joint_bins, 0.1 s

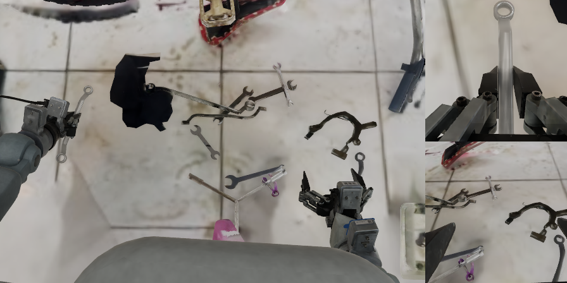R joints -113 74 28 122 12 -14 3, 310 -218 233, 82 9 -57, 12 -99 1, 101. L joints 57 -42 10 -64 -49 12 6, 463 407 23, 58 -13 -80, -22 -98 0, 14. Camera 103 15 1196, 25 2 -97, 7 -100 0

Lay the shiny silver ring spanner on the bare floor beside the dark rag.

128 128 128 128 128 128 128 255 128 128 128 128 128 128 128 0
